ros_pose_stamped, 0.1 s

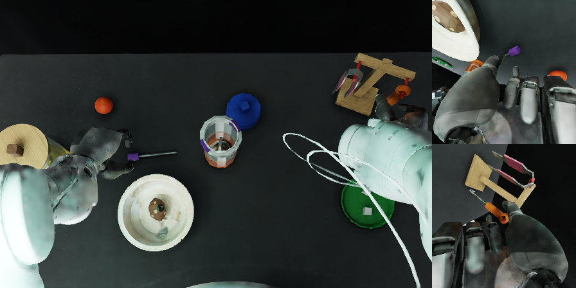R 516 -365 157, 68 1 -73, 33 89 32, 42, tips -56 -65 200, -52 -117 200, -26 -72 102, -8 -80 92, 10 -87 83. L 450 216 54, 4 -25 -97, 99 15 0, 31, tips -45 77 193, -44 115 193, -23 77 100, -6 82 91, 13 89 80. Camera 243 18 951, 24 -1 -97, -3 -100 0
right_pose: {position: {x: 0.5157, y: -0.3647, z: 0.1570}, orientation: {x: 0.218, y: 0.905, z: 0.092, w: 0.353}}
right_gripper: {position: 0.0419}
right_thumb: {thumb_x: -0.0561, thumb_y: -0.0653, thumb_z: 0.2003}
right_index: {index_x: -0.0521, index_y: -0.1169, index_z: 0.1998}
right_middle: {middle_x: -0.0260, middle_y: -0.0717, middle_z: 0.1023}
right_ring: {ring_x: -0.0081, ring_y: -0.0798, ring_z: 0.0917}
right_little: {little_x: 0.0098, little_y: -0.0872, little_z: 0.0829}
left_pose: {position: {x: 0.4499, y: 0.2164, z: 0.0543}, orientation: {x: 0.646, y: 0.753, z: -0.083, w: 0.097}}
left_gripper: {position: 0.0305}
left_thumb: {thumb_x: -0.0455, thumb_y: 0.0772, thumb_z: 0.1934}
left_index: {index_x: -0.0442, index_y: 0.1154, index_z: 0.1927}
left_middle: {middle_x: -0.0230, middle_y: 0.0772, middle_z: 0.1002}
left_ring: {ring_x: -0.0056, ring_y: 0.0824, ring_z: 0.0906}
left_little: {little_x: 0.0133, little_y: 0.0888, little_z: 0.0802}

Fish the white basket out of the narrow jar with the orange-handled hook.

right_pose: {position: {x: 0.5154, y: -0.3845, z: 0.1680}, orientation: {x: 0.231, y: 0.899, z: 0.057, w: 0.367}}
right_gripper: {position: 0.0439}
right_thumb: {thumb_x: -0.0560, thumb_y: -0.0656, thumb_z: 0.2003}
right_index: {index_x: -0.0518, index_y: -0.1164, index_z: 0.1997}
right_ring: {ring_x: -0.0082, ring_y: -0.0799, ring_z: 0.0916}
left_pose: {position: {x: 0.4499, y: 0.2164, z: 0.0543}, orientation: {x: 0.646, y: 0.753, z: -0.084, w: 0.096}}
left_gripper: {position: 0.0329}
left_thumb: {thumb_x: -0.0454, thumb_y: 0.0774, thumb_z: 0.1933}
left_index: {index_x: -0.0442, index_y: 0.1153, index_z: 0.1927}
left_middle: {middle_x: -0.0230, middle_y: 0.0773, middle_z: 0.1001}
left_ring: {ring_x: -0.0057, ring_y: 0.0824, ring_z: 0.0905}
